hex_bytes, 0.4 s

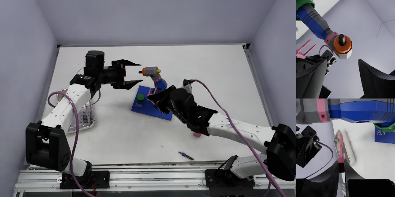R 22 761 441, -49 40 78, 45 88 -16, 10. L -40 701 519, 75 46 48, -9 -65 76, 59. Camera 969, 0 87 50, 100 -1 0

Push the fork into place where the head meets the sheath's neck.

7FD7F68027FE807805FFF8027FC8008008008004F3
